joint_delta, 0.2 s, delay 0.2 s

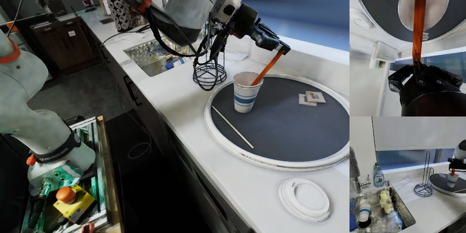R joints -25 13 17 -116 -95 147 109, 701 -168 233, 60 -59 -53, 67 74 -7, 4. Camera 271 -492 464, 19 71 -68, 91 -39 -16

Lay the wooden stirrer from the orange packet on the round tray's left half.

R494496498528547509440496
